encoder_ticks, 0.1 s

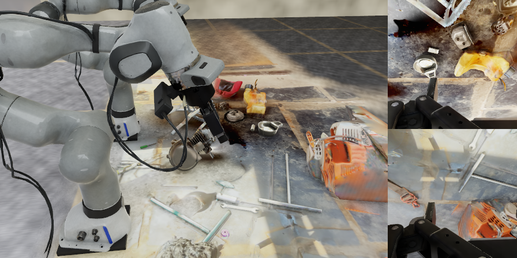R joints -3 -64 -7 -162 -2 125 -7, 343 -349 385, 45 3 -89, -2 100 2, 88. L joints 2 -63 8 -160 5 125 10, 347 358 400, 47 2 -88, 5 100 5, 87. Camera 204 -957 770, 10 85 -52, 99 -11 0
2012,1325,1972,207,2031,3468,1973,88,2069,1327,2135,225,2106,3468,2158,87

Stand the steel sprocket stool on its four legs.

2012,1325,1972,207,2031,3468,1973,88,2037,1464,2140,290,2124,3439,2216,73
